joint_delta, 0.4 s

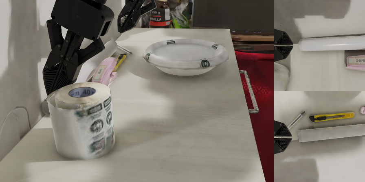R joints -66 -48 70 -106 2 53 47, 600 -189 63, 52 17 -84, 85 -12 51, 2. L joints -78 47 -83 -98 -16 49 -63, 612 262 65, 44 8 -90, -90 6 -43, 1. Camera 367 759 286, 19 -90 -40, -98 -19 -3

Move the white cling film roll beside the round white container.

R508522505544504476486499 L512486501538505476520499
